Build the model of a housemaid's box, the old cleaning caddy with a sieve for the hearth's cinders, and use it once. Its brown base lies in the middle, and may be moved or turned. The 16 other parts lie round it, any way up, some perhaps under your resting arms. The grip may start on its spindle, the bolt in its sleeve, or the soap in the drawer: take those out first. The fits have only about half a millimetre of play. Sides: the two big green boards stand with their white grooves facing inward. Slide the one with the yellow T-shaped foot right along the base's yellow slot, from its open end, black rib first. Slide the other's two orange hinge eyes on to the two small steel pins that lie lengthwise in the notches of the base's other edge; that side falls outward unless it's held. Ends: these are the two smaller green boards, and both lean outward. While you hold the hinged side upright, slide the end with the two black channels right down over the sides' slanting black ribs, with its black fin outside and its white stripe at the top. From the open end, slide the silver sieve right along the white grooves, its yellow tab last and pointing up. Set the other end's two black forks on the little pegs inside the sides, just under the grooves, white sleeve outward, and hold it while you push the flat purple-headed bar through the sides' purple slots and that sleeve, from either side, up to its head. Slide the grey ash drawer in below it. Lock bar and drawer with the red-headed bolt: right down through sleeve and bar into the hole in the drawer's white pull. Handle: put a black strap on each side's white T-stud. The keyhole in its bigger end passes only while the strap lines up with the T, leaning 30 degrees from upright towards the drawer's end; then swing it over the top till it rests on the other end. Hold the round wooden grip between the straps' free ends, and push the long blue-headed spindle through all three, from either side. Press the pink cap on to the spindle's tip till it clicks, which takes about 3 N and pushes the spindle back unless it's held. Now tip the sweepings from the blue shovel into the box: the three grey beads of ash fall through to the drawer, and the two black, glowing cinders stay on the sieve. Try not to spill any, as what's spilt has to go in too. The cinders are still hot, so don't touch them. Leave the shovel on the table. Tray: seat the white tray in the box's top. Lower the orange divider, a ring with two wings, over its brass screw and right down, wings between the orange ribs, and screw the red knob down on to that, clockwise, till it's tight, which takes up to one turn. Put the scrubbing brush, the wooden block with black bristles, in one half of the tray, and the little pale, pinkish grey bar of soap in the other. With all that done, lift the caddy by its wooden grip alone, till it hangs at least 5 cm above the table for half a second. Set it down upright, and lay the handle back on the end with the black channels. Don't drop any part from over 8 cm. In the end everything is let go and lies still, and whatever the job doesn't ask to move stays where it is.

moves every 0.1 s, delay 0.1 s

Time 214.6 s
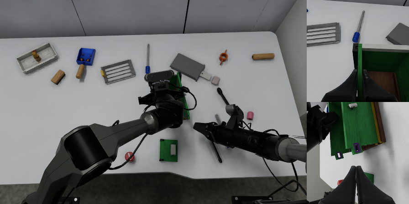C567 R533692311425549545554584497000 L503695347486570569598502519006

R488510500484509509500
R491508500487507507500
R493504503493504505500
R494500507497502503500
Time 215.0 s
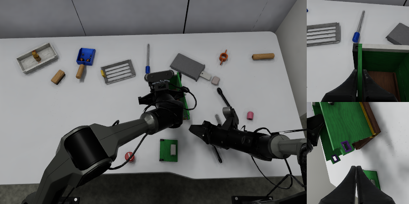C567 R531696311426551543546586476000 L503695347486570569598502519006

R494498510
R494498511
R495498510
R496499507
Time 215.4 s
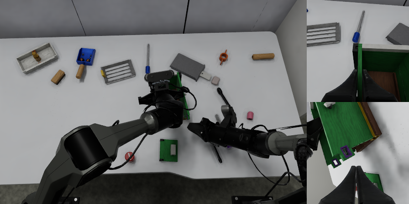C567 R530697313426551543544586474000 L503695347486570569598502519006

R497498504
R498499502
R498499502
R498499502
R498498502
R498498502
R498498502
R498498502
R498498502
R498498502
R498498501
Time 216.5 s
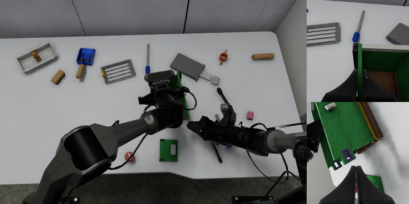C567 R529697314426551544543586474000 L503695347486570569598502519006

hold
hold
hold
R499500503 L501500498
R499499505499500500500 L502499496
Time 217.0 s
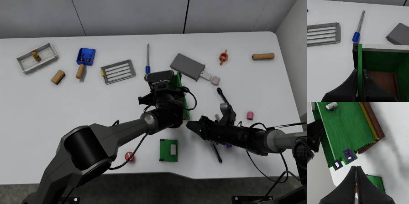C567 R529696314425550543543586474000 L503695347486570569598502519006

R499500507 L501499495
R499501506 L501500494
R499501505 L501500494
R500501504 L501500495
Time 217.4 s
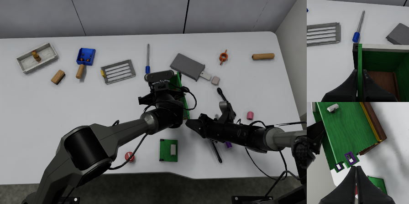C567 R528696316425551543543586473000 L503695347485570569598501519006

R501500503 L501499495
R501500503 L501499495
R500500503 L501500495
R501500503 L501500495
R501500503 L501500495
R501500503 L501500495
R501500503 L501499495
R500500503 L500500496
R500499503 L500500497
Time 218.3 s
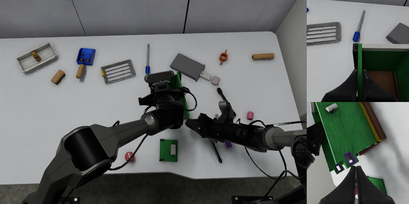C567 R528696316425551542543586473000 L503694346485570569598501520006

R500499502 L500500498
R501499502 L500500498
R501499502 L500500498
R500499502
R500499502
R500499502
R501499502 L500500499499500501520
R501499502 L500500499499500500520
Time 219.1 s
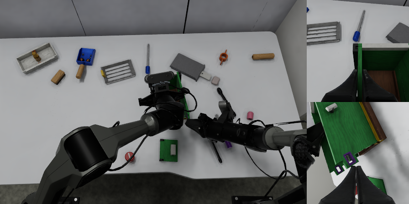C567 R528697316425551542543586473000 L503694346485570570598501519008

R500499502 L500500499499500500514
R500499502
R500499502 L498500501
R501499502 L498500501
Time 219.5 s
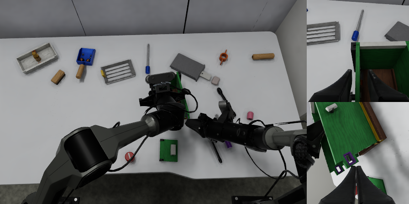C567 R528697316425551542544586473000 L504694345486570570598502518024

R500499502 L498500501
R500499502 L498500501
R500499502 L498500501
R500499502 L499494495
R500499502 L500488489
L501483484
L502482482
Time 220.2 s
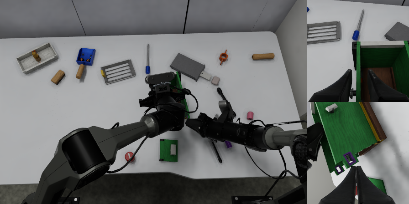C567 R528697316425551542544586473000 L504692343486571569598501519024

L501489487
L500495493
L498500497
L498501499
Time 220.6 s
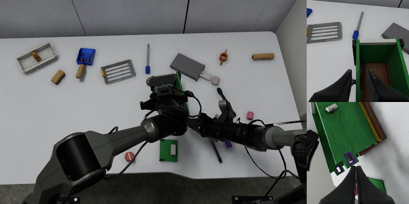C567 R528697316425551542544586473000 L505688340486571569598501519024

L498502499
L498501500
L499501500
R503497492502500500500 L490494510501494497526
R506496483504499499500 L482488521501489494526
R507495479505498499500 L480485524501487492514
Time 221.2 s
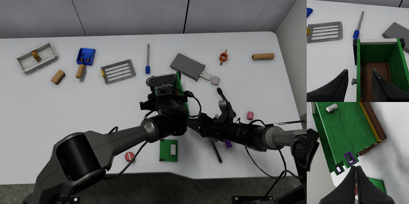C567 R528696316425551543544586474000 L504688340486571569598500520042

R508493483508496497500 L476481529502484490500
R509490489512494495500 L475478530503483489500
R507491492512493494500 L478480526503486490500
R507491492512491493500 L475480526503485489500
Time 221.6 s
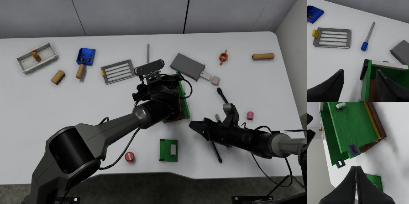C567 R531693314426548546548587486000 L496682349481571567593490537050

R507492492513491493500 L473479526503485489500
R507493492512492493500 L476480524503486490500
R507493493512492492500 L473479524503485489500
R507493493512491492500 L471478525504485489500
